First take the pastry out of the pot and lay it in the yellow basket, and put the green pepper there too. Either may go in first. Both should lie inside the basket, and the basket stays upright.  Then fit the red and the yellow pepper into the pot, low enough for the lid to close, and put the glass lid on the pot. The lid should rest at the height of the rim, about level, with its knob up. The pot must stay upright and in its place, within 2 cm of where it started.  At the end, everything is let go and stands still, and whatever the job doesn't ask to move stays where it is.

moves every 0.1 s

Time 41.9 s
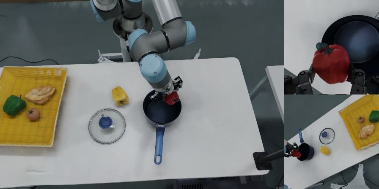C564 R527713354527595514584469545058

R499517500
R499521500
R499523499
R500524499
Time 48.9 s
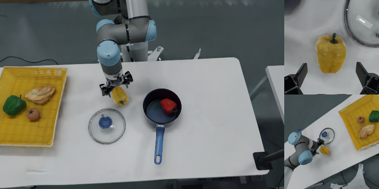C564 R469729368500600500587500549088

R501523500
R501525500
R501525500
R501521500
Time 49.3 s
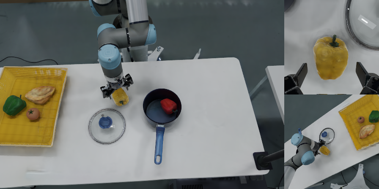C564 R469735367500600500587500549088

R501519501
R501516501
R501513501
R501511501
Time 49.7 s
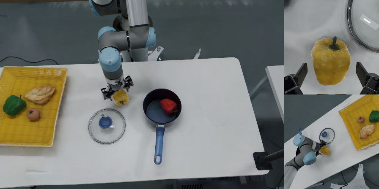C564 R469739368500600500587500549088

R501508500500500500460
R501505500500500500460
R501503500500500500460
hold
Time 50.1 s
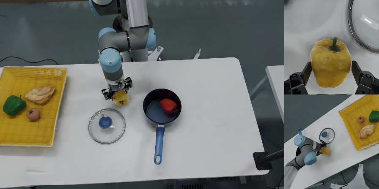C564 R469740367500600500587500549070

R501501501500500500460
R500500501500500500460
R500494501500500500460
R500488501500500500460
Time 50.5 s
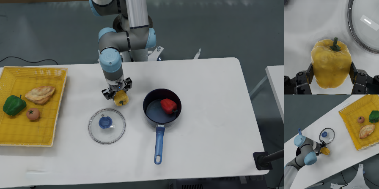C564 R469740367500600500587500549063

R500482501500500500460
R500477500
R501475499
R501474499
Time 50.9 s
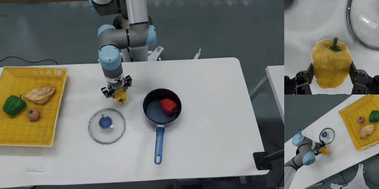C564 R469735368500600500587500549063

R501473499
R501473499
R500478499
R500478499
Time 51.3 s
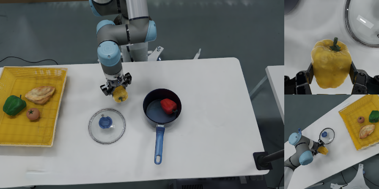C564 R469729368500600500587500549063

R500478499
R500476500
R500475500
R500474500
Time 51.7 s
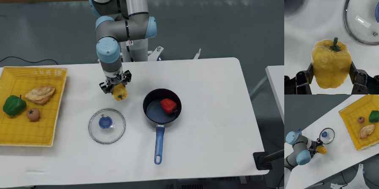C564 R469724368500600500587500549063

R500473499
R500473499
R500473499
R500477499
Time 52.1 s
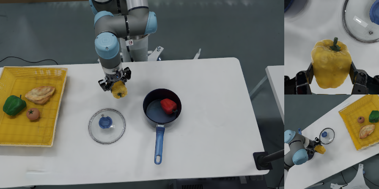C564 R469718368500600500587500549063

R500484499
R501489500
R501494500
R500496500
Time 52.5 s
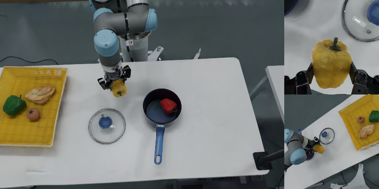C564 R469716368500600500587500549063

R500497499
R500497499
R500498499
hold
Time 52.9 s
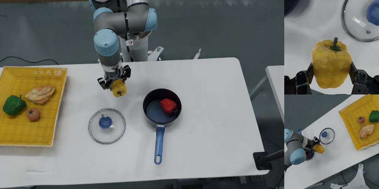C564 R469715368500600500587500549063

hold
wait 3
R524498483501490500490
R581496450500468501490
R642496425501447501490
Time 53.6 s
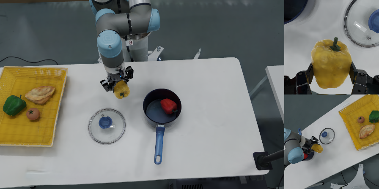C564 R476714363500600500582500557063

R631497434500451501490
R603499452500463500490
R593501465500468500490
R562502479501479500490
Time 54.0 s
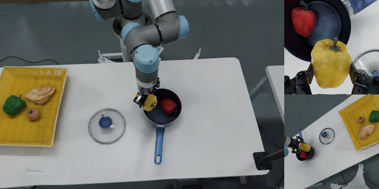C564 R504713349500600499557501582063

R543502486501485500490
R526503492501491500490
R513503496500495500490
R507502499
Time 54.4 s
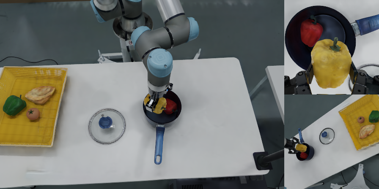C564 R512713346500600500549500587063

R503502500
R502502500
hold
hold
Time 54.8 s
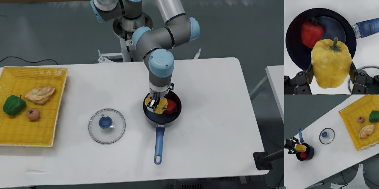C564 R513714346500600499548501588063

hold
R498501501
hold
hold
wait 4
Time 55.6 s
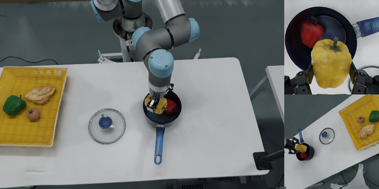C564 R512714346500600500548500588063

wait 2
R501505500
R501511500
R501517500
R501522500
R500525500
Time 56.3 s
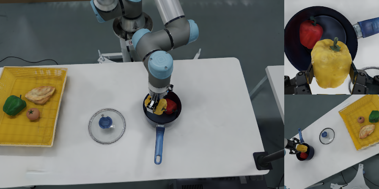C564 R512717346500600499548501588063

R500526500
R500527500
R500527500
R500523500
